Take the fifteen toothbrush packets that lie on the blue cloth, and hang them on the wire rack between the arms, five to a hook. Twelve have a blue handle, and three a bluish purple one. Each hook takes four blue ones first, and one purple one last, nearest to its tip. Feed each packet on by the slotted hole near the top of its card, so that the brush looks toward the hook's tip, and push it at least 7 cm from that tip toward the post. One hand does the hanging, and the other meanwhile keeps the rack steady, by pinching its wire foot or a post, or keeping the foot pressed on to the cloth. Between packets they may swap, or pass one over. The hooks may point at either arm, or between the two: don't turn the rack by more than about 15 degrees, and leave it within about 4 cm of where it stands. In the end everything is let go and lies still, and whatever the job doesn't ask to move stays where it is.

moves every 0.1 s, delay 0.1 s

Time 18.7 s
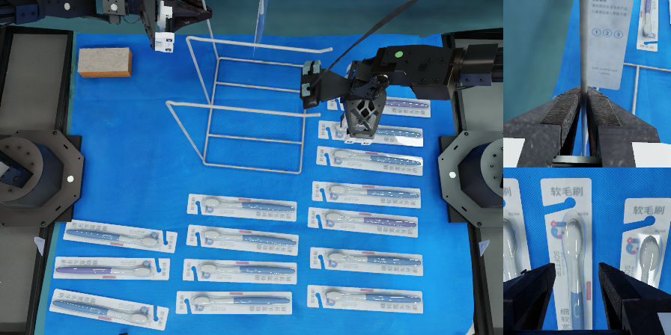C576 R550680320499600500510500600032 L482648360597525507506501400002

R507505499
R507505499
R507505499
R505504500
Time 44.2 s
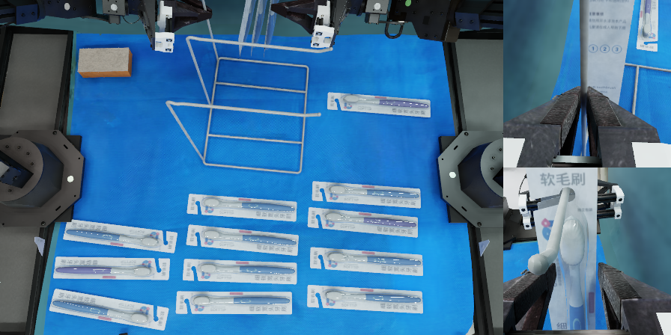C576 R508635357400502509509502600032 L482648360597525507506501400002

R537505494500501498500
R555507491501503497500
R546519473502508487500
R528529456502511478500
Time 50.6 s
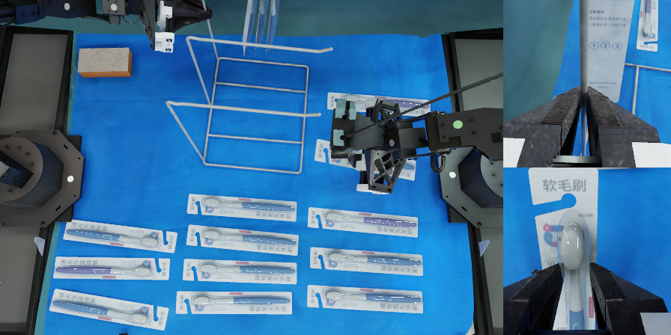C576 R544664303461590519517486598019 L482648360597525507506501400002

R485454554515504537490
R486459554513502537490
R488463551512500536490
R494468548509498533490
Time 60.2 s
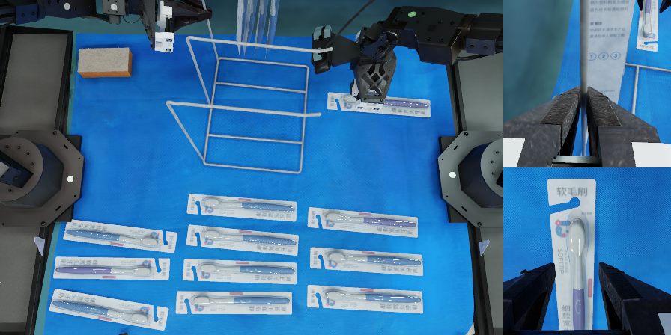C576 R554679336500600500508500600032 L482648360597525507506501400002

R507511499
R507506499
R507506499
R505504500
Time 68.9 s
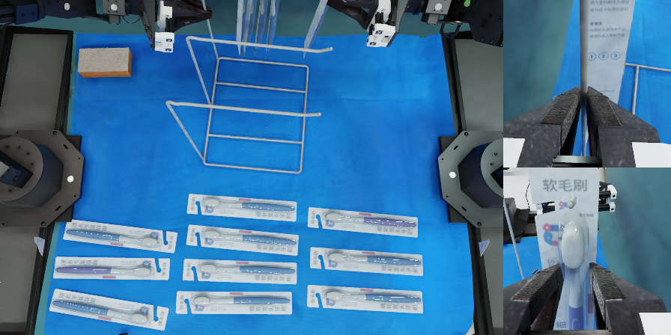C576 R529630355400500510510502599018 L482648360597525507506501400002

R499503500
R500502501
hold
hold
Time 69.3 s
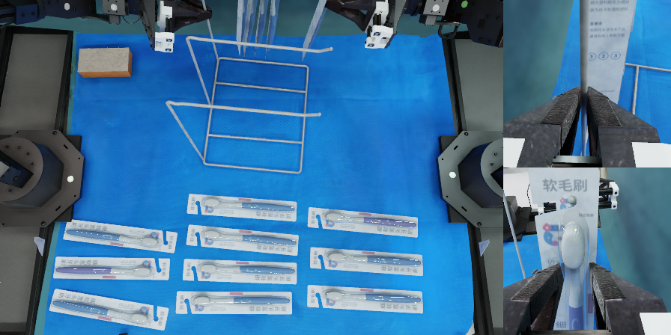C576 R529631355400501509509503600018 L482648360597525507506501400002

hold
R500501501
R499502501
R497503501
R496503501
R492505499
R489507499
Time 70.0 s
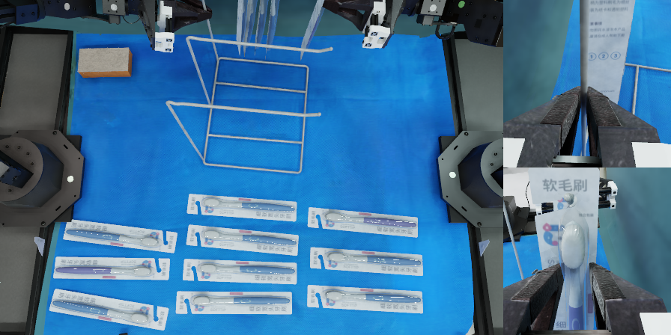C576 R528631355400501510510503599018 L482648360597525507506501400002

R487505500
R487503500
R482501501
R478499502
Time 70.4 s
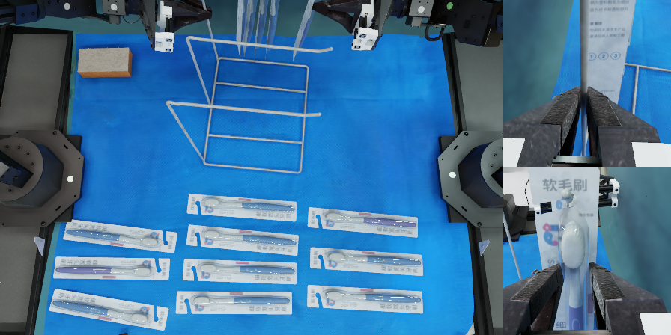C576 R523633356400501510510503599018 L482648360597525507506501400002

R473500502
R471499502
R472499502
R475499501
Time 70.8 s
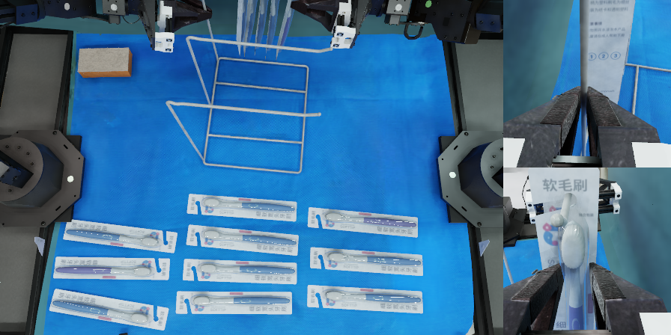C576 R513633357400501510510503599018 L482648360597525507506501400002

R480499501
R485499501
R491499500
R496498499
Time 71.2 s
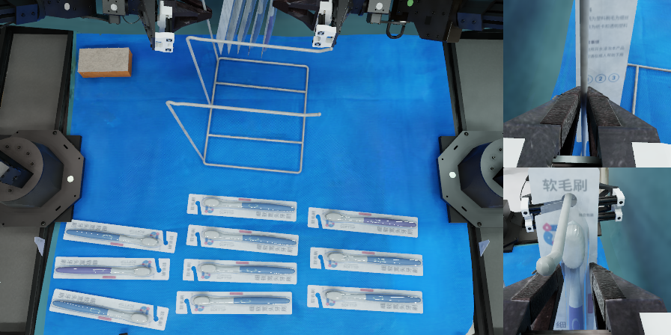C576 R507633357400501510510503599018 L482648360597525507506501400002

hold
hold
hold
hold
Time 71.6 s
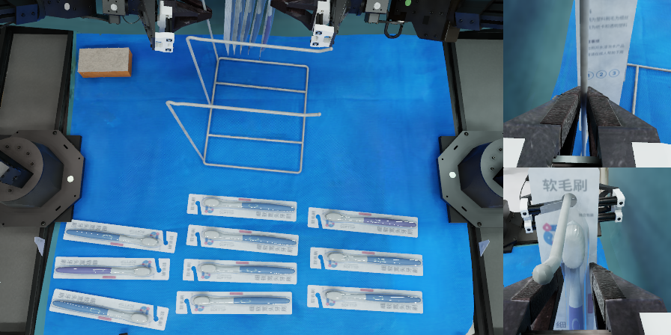C576 R507633357400501510510503599018 L482648360597525507506501400002

hold
R500499499500500500516
R500499499501500500516
R508499499501500500511
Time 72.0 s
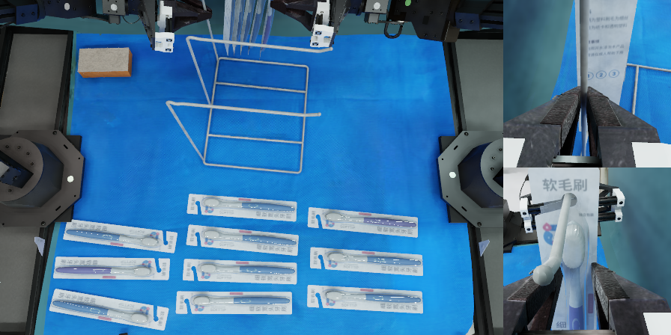C576 R507634357400502510510503599031 L482648360597525507506501400002

R517500499
R538504492
R556508488501502498500
R544512465503504493500 L499499500500500500519
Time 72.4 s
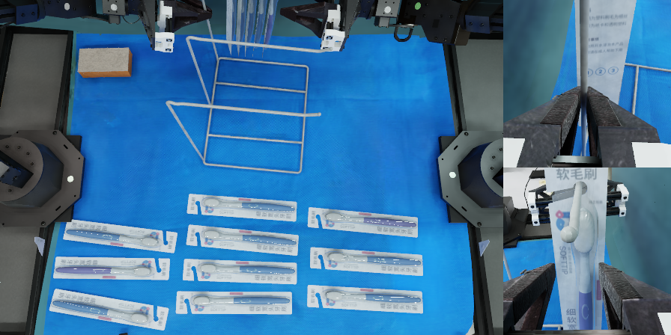C576 R517634354400502509509502600032 L482648360597525507506501400002

R524516444504506488500 L499500501500500500519
R505519426503504484500 L493497500500500499513
R498521421502502481500 L486495500
R500519424501501478500 L467489497
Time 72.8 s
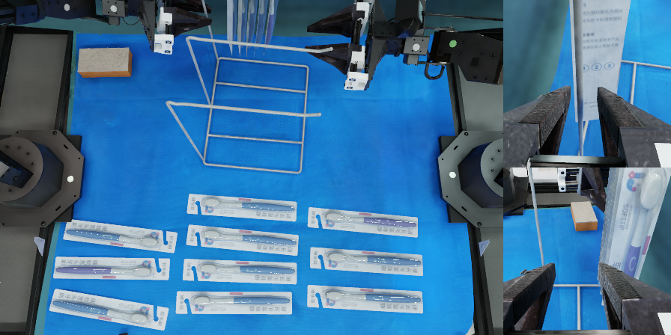C576 R521638333403517515514492599032 L481649358597526505505501400019

R504517425500500477500 L451484495
R505513428498497475500 L455493475501498496500
R503512429496495473500 L466504455501499494500
R494512437497495469500 L480513440501500494500
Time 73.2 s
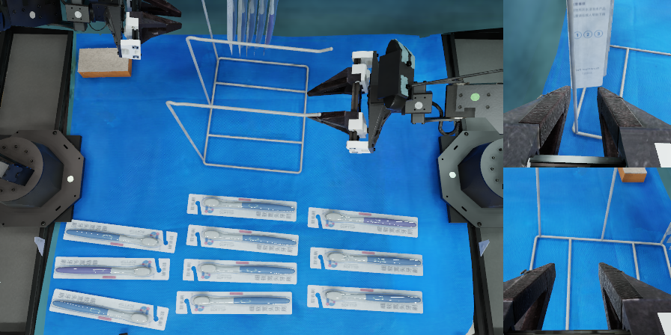C576 R522642306412545512508489599032 L466648350597523506506502400019

R486514440496495466500 L486514439501500494500
R474524445493498462500 L496514448500500495507
R466530450494500461500 L502512459500499495507
R456531460496502463500 L508508476499499497500
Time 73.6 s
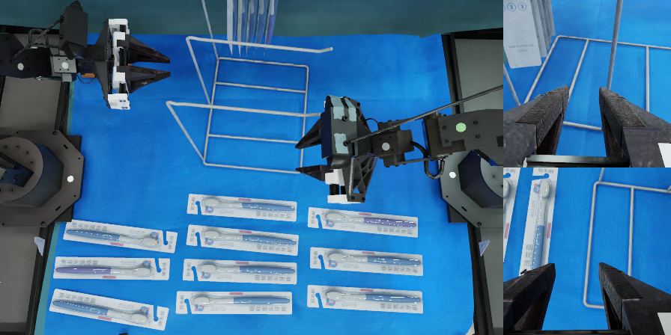C576 R514648285439579505499493600032 L464653331598518506506504400025

R450529468498503465500 L511504489
R448526479498504470500 L507503499
R449522486498504475500 L503503501
R453521495498504479500 L501501502
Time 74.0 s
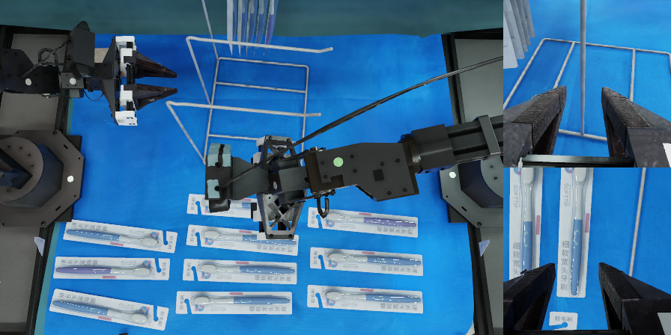C576 R496658275474596504501496600032 L467654328598516507506503400026

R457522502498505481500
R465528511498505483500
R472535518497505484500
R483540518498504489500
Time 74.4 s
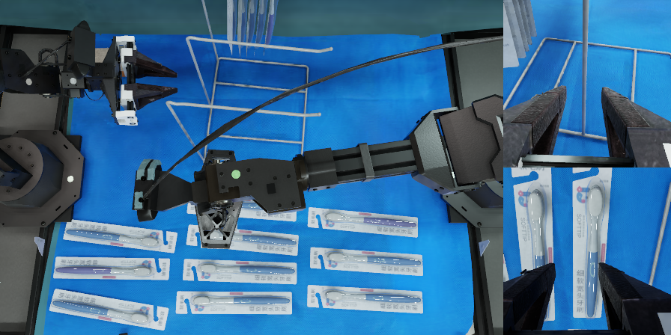C576 R482669274497600501505499600032 L467654328598516507507502400026

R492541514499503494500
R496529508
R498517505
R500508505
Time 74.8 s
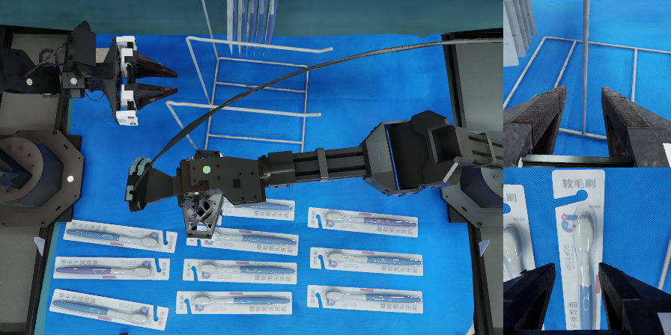C576 R480682277502600500508500600032 L467655328598517507507502400026

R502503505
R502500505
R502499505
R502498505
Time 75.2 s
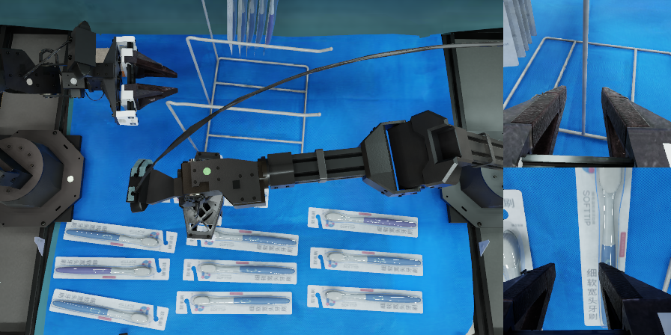C576 R480683277501600500508500600032 L467655328598516507507502400026

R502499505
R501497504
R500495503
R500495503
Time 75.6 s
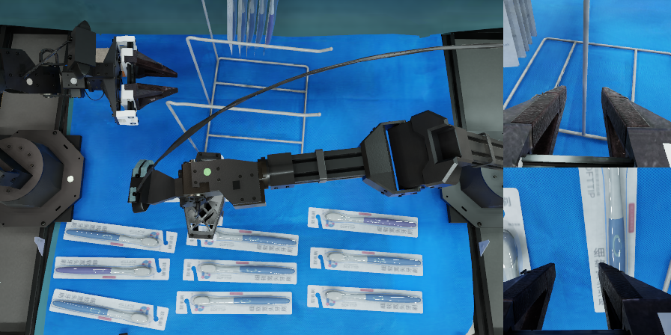C576 R481684277503600500508500600032 L467654328598516507507502400026

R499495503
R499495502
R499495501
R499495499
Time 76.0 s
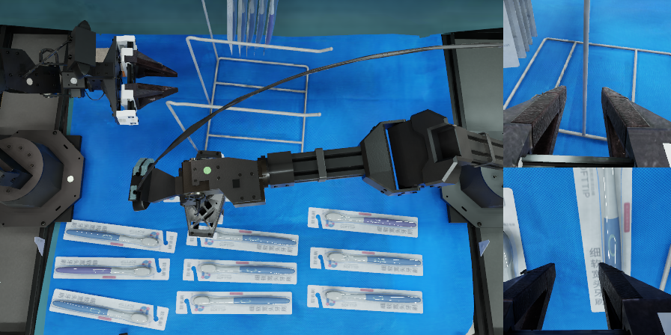C576 R481684278503600500508499600032 L467654329598516507507502400026

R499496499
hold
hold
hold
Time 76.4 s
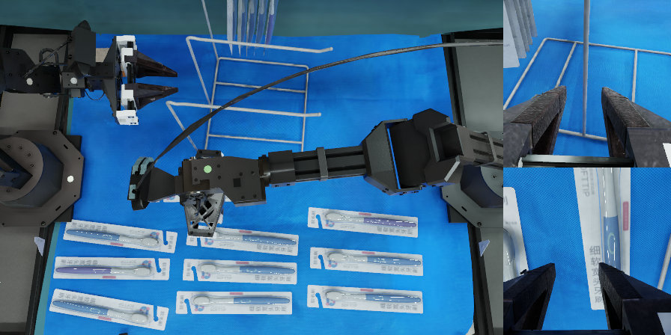C576 R481683278502600500508499600032 L467654329598516507507502400026

R505502504500498500500
R511503509500497500500
R517505515500496500500
R519506519500496500500
R519508519500496500500
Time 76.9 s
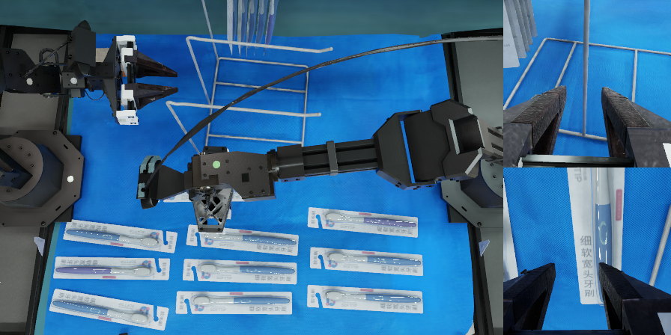C576 R485684282502600500502500600032 L467654329598516507507502400026

R518509516500497499500
R511511510
R506513504
R503513501
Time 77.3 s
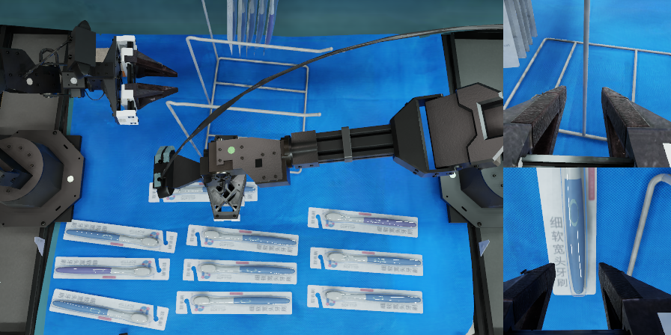C576 R489686286501600500500500600032 L467654329598516507507502400026

R502512501
R502511501
R502511500
R502510501
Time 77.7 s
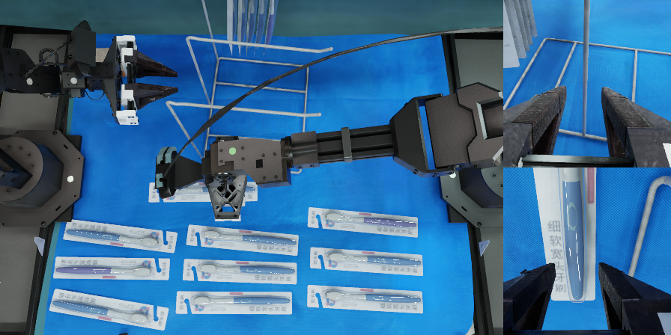C576 R489687286500600500499500600032 L467654329598516507507502400026

R503509501
R503510500
R503509500
R503509500
R502508501
R502508500
R501505500
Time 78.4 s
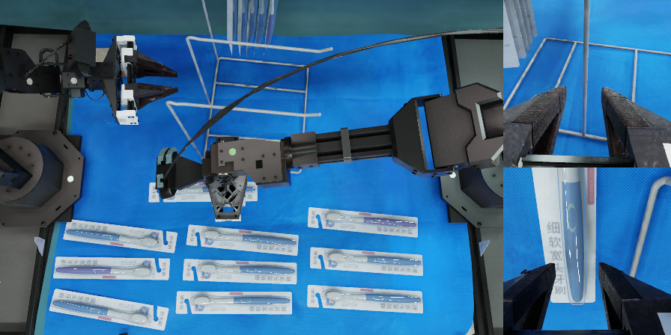C576 R490689286501600500499500600032 L467654329598516507507502400026

R501503500
hold
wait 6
R501502500
R502503500
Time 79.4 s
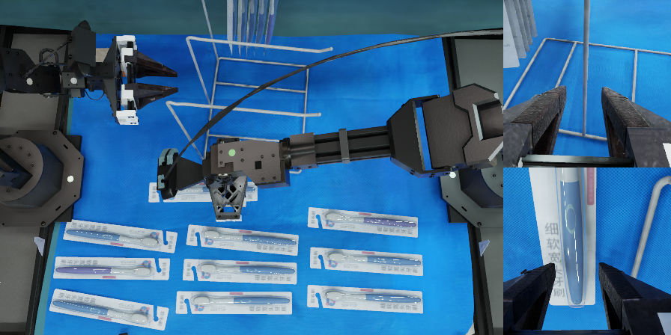C576 R490690286502600500499500600032 L467654329598516507507502400026

R501503500500500501493
R500502500500500501493
R499501500500500501495
R499501499
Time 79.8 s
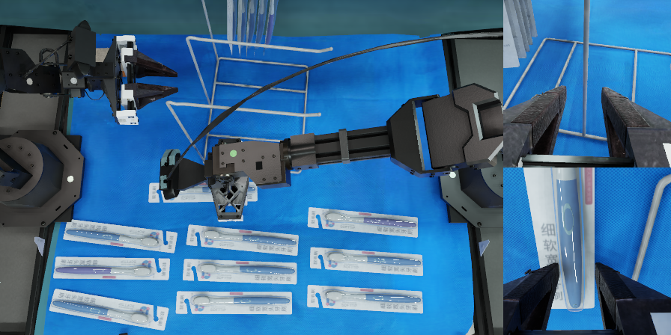C576 R491691286502600500500500600026 L467654329598516507507502400026

R499501499
hold
hold
R501501499
R501500499500500500482
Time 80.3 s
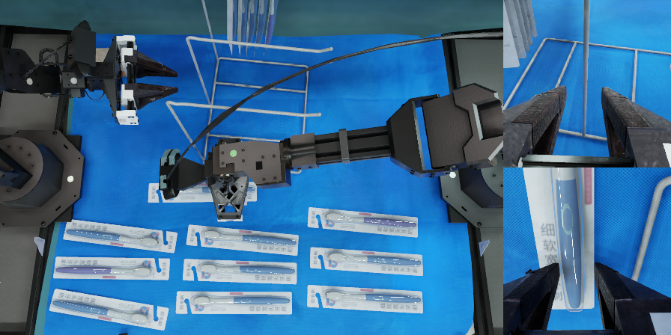C576 R490691286502600500500500600026 L467654329598516507507502400026

R501500499500500500482
R500500498500499500489
R501500499500500500492
R501500499500500500492
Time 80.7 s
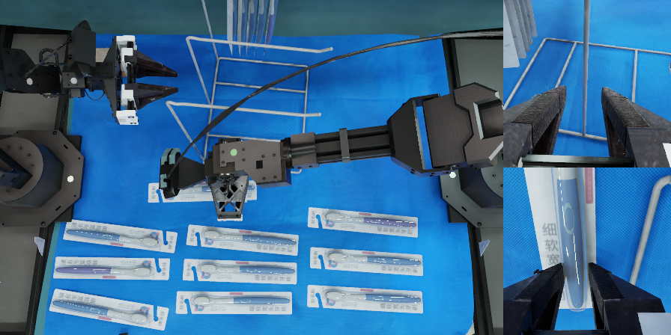C576 R490691286502600500500500600017 L467654329598516507507502400026

R500500499500500500492
R502494499
R503488498
R517483495
R527478492
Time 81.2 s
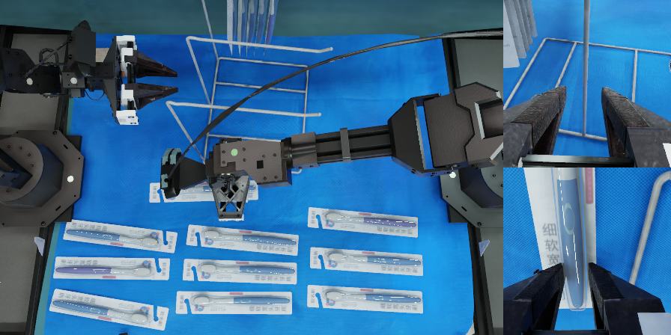C576 R493691286504600500500500600016 L467654329598516507507502400026

R541476489500501502490
R552478487500502503490
R562483489500503503490
R568488492500503502490
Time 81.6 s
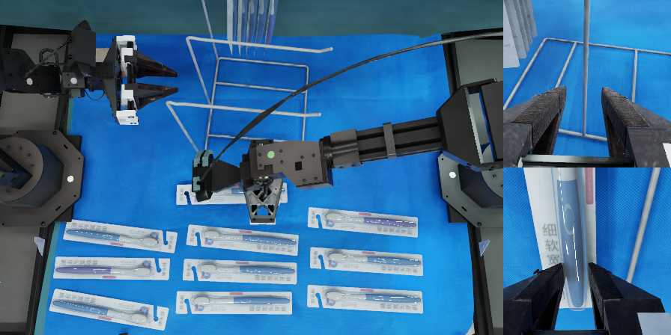C576 R512686283504600500502500600016 L467654329598516507507502400026

R571491497500503502490
R572495499500503502490
R572498501500503501490
R572500502
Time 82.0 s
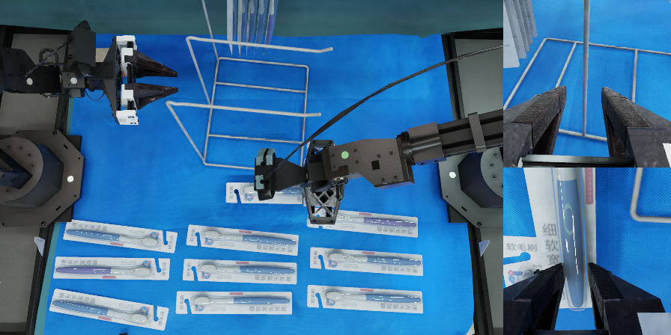C576 R538684283502600500505500600016 L467654329598516507507502400026

R571502502500503501490
R570505502500503500490
R561508501
R553510501500502499490
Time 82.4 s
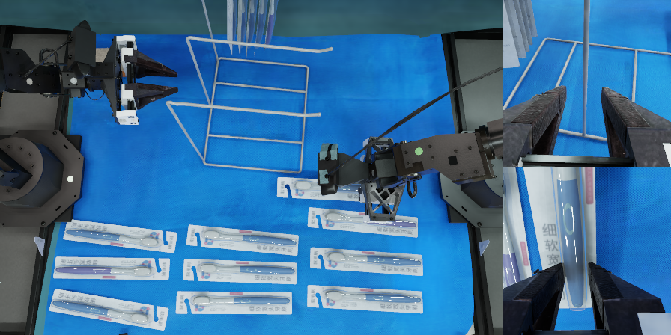C576 R562684285501600500508500600016 L467654329598516507507502400026

R538511500
R527513499
R515513499
R506512499
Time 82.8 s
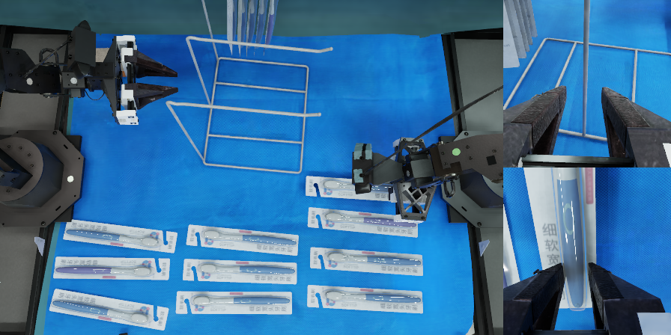C576 R573688285501600500509500600016 L467654329598516507507502400026

R502510499
R502510499
R503508499
R503507499
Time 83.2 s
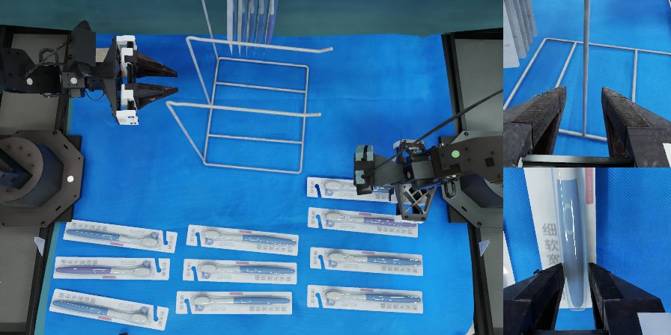C576 R573690285500600500509500600016 L467654329598516507507502400026

R502505499501501498514
R502504499501501498512
R502501499500500498517
R502498499500500498509
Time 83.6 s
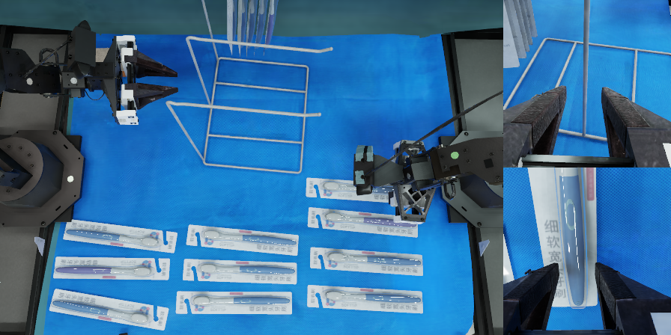C576 R573690285500600500509500600030 L467654329598516507507502400026

R495487500500500499505
R487477500
R471472501
R458471503
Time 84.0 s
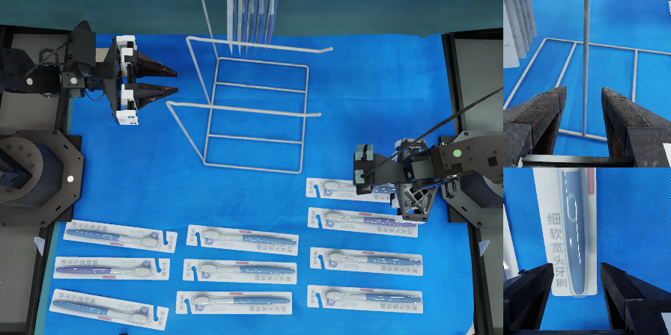C576 R570684285502600500509500600035 L467654329598516507507502400026

R448478504500500500500
R443485504
R447495504500499500500
R453501504
